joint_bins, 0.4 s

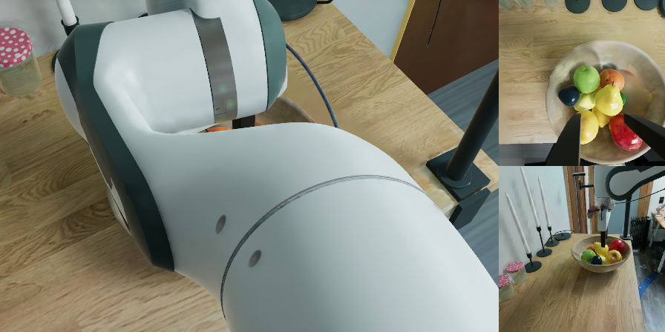R joints -18 -2 -2 -112 -1 112 31, 523 -192 179, 0 0 -100, -10 -99 0, 80. Camera 150 14 785, 46 -33 -83, -58 -81 0

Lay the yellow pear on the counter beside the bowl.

124 142 124 144 129 125 120 255
